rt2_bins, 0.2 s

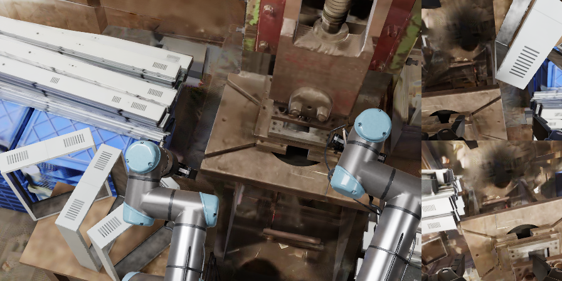R 399 -160 555, 31 -5 -95, 26 96 4, 87. L 310 317 482, 44 -10 -89, 21 98 -1, 88. Camera -392 69 1784, 53 11 -84, 21 -98 0

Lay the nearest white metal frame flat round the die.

0 130 137 129 130 131 123 0 122 133 124 128 127 124 0
